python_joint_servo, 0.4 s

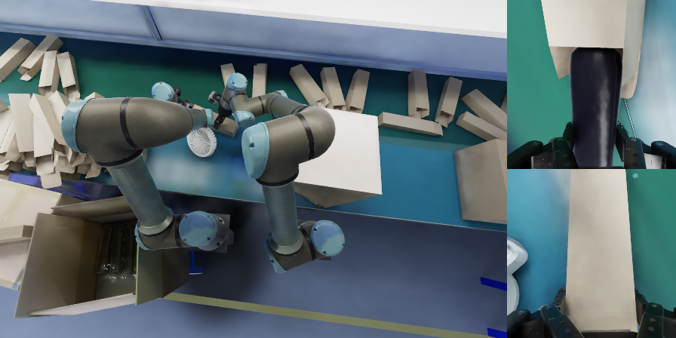R joints 112 -54 95 -139 -70 136, 539 241 30, -2 36 -93, 93 -34 -15, 69. L joints 97 -60 115 -176 -81 -60, 623 481 50, 46 23 -86, -85 38 -36, 47. Camera -40 34 972, 34 2 -94, 7 -100 1
right.servo_j([1.955, -0.945, 1.665, -2.421, -1.222, 2.369])
right.gripper.move(0.069)
left.servo_j([1.701, -1.050, 2.011, -3.064, -1.410, -1.041])
left.gripper.move(0.047)

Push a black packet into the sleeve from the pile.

left.servo_j([1.693, -1.054, 2.020, -3.072, -1.406, -1.048])
left.gripper.move(0.006)
